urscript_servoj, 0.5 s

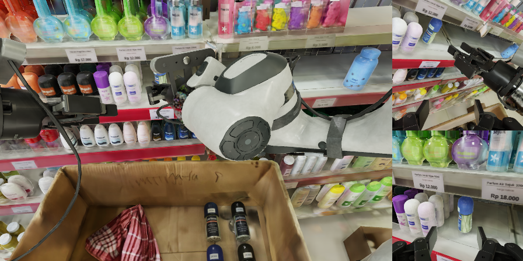R joints 20 -21 33 -133 -91 158 112, 396 8 473, 89 37 -28, 38 -92 0, 62. L joints -33 -69 -26 -162 -43 152 -20, 235 119 503, 56 -66 -50, -36 -74 57, 68. Camera -120 -45 792, 72 -3 -69, -4 -100 0
servoj([0.3425, -0.3752, 0.5767, -2.3217, -1.5953, 2.7537, 1.9542]) # right
rq_move(79) # right
servoj([-0.5692, -1.2115, -0.4511, -2.8344, -0.7451, 2.6574, -0.3452]) # left
rq_move(62) # left

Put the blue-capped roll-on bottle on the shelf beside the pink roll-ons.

servoj([0.3557, -0.4542, 0.5547, -2.3755, -1.5816, 2.7655, 1.9614]) # right
rq_move(77) # right
rq_move(64) # left
